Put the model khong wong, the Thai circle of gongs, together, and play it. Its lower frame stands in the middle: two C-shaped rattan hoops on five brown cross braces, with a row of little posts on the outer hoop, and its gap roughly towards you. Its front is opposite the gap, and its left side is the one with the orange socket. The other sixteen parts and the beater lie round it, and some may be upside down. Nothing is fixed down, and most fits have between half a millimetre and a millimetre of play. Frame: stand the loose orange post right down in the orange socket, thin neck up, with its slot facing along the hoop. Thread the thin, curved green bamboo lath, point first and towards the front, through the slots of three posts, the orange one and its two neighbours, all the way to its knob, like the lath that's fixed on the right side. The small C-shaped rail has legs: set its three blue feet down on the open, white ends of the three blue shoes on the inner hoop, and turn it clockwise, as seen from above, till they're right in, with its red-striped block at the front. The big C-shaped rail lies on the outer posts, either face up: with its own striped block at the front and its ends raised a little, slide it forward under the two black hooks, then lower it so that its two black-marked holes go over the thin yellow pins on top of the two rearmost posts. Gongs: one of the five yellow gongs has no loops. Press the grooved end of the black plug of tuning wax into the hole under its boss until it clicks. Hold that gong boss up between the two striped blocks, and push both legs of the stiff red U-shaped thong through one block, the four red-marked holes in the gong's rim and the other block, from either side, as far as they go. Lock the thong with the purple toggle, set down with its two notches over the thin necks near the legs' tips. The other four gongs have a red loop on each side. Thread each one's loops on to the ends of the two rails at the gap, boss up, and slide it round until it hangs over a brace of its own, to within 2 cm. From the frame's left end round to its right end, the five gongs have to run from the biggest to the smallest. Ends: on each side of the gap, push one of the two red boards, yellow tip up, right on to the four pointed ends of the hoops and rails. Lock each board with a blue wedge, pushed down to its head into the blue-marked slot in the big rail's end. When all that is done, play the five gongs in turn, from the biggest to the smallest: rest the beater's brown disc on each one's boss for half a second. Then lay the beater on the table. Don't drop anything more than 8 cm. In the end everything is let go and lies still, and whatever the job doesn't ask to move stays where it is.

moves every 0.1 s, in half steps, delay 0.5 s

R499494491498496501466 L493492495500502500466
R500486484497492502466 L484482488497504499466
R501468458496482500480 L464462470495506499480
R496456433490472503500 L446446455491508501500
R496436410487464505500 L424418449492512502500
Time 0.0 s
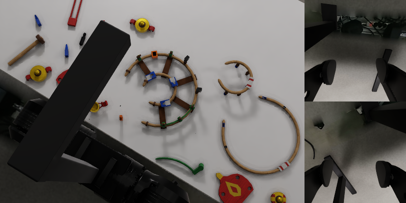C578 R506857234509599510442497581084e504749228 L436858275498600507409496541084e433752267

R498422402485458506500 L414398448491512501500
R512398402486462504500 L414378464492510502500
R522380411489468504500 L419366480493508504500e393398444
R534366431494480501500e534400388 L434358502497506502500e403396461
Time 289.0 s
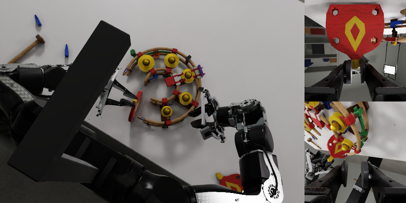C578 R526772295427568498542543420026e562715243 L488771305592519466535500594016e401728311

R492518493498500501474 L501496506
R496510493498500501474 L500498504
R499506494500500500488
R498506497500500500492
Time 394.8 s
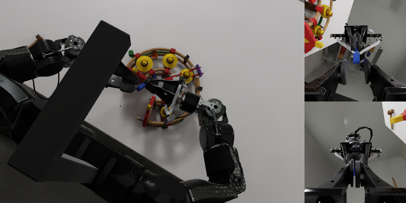C578 R494746317407484534474593474003e547733245 L490744310587511452526407525032e399721315

L502500499500500500483
L502500499500500500488
L502500499500500500488
L502500499500500500488
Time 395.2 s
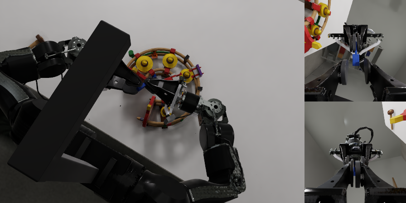C578 R494746317407484534474593474003e547733245 L491744309587511452526407525018e400722315

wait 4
R501500502500500500524
R500500500500500500524
R500500500498500501516
hold
hold
hold
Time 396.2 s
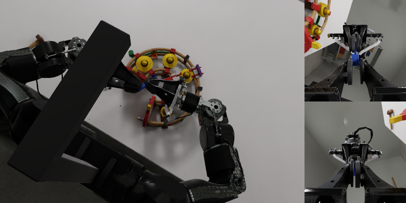C578 R494746317407484534475593474010e547733245 L491744309587511452526407525013e400722315

hold
R514502496
R528502493502502499500
R550508487
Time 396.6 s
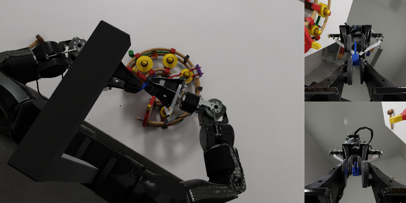C578 R494746317407484534474593474026e547733244 L492744309587511452526407525013e400722315

R567512480
R571512479488514503500 L498502497495498503490
R567508480477526509500 L497502495491496508490
R564508472465538516500 L497504488477490516490
R561510462457544521500 L496506481469486523490
R563510457453548523500 L497510471457482530490
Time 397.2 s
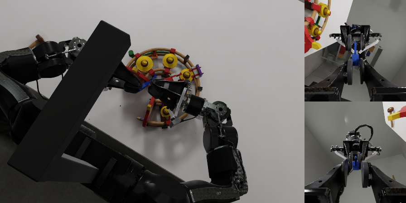C578 R500747313407483532474593474026e549732241 L492744309587511452526407525013e400722315

R562510455451548524500 L498512469448480535490
R559510454451548524500e517442409 L497518463445478537490
R559510454453548523500e516436421 L498522462443478538490
R559510454453546523500 L497530460443478538490
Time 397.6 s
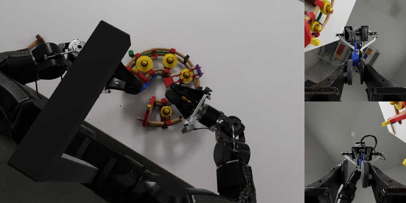C578 R514747311420483558456583464026e553728229 L492744307589513456532414540013e398722314

R557512455451546524500 L497536460445478537490
R558508457453546523500 L498546462450482534490
R556506458453546523500 L501552467454484529490
R555506459453546523500 L502556476466488522490
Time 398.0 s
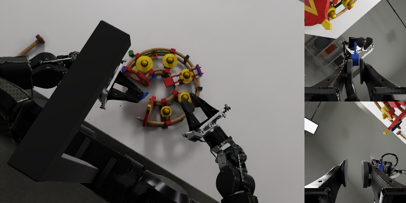C578 R527747305449494586429560462026e555719212 L492747302591521465540446574013e396722311

R555506459453546523500 L501558481477490516490
R556502461455544522500 L500556488484494509490
R558498464457544521500 L501554490490496506490
R559498466457546521500 L500542493495498503490
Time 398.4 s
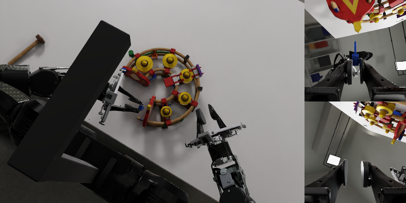C578 R539749297481518596409534476026e558706203 L492755296590531469537485592013e396724308

R558496468457546521500 L500528493
R554490478465540516500 L500514496
R553488483471536514500 L501506497e503498510
R541492487478530513500 Le503494512
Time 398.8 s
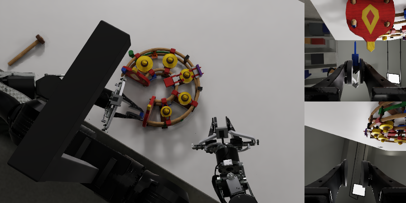C578 R551751289508549587401512502026e560695200 L492766294589535470533498595013e398728305

R540490493482524508500
R524494498490516506500 L499502505
R515496503495510503500 L498504504
R506498503 L497504502
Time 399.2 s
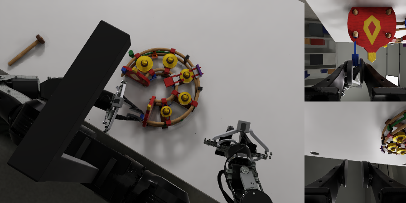C578 R560753282521575563405501530026e561691201 L493769292589534469533500594013e399730305

R505498504 L497504502
R502498503 L499502503
hold
hold
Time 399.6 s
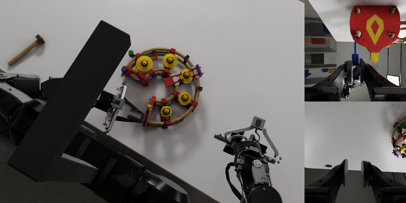C578 R566752280525582552409501542026e562692203 L493769292589534469533500594013e399730306

L497500511
L495498519
L495498515
L500498512
L502500511
L502500511
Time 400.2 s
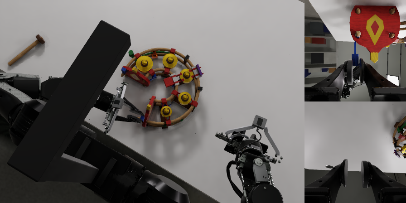C578 R566752280525582552409501542026e562693203 L493769292589534468533501594013e399729306

L502500511
L503500510
L502500508
L502500508
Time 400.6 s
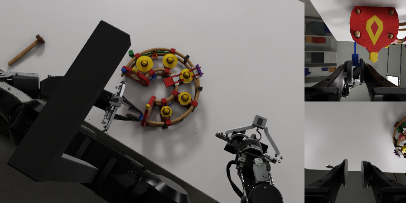C578 R566752280525582552409501542026e562693203 L492769293588534467534502594013e399729306

L502500508
L502500508
L501500506
L501500506
L501500506
L501500506
L501500506
L501500506
L501500506
L501500506
L501500506
L499490505
L499480505
L490486506498490497490
L484500500493484495490
L490524503489482497490
L501536506487482494490
L507556492487490494490
L509570472487500494490
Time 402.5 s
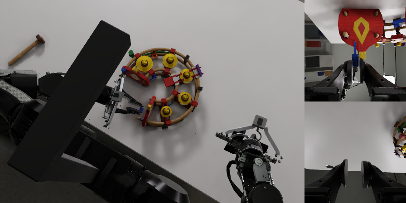C578 R566752280525582552409501542026e562693203 L492768300591536478526495597013e398728306

L512562465488504495490
L516544463488506495490
L517520462488506495490
L516506463489506497490
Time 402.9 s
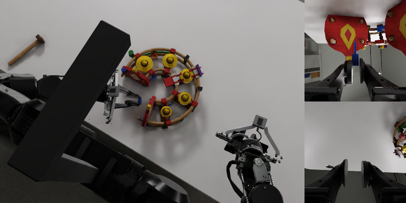C578 R566752280525582552409501542026e562693203 L491774308594533492510495599013e398730304

L516496463491508496490
L514496464491508496490
L514494464491508496490
L514496464491508496490
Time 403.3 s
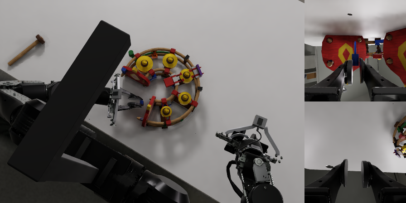C578 R566752280525582552409501542026e562693203 L492785308595532494507496600013e403735301

L512494465491508496490
L508496465492508498490
L504496467492508498490
L504496467491508496490
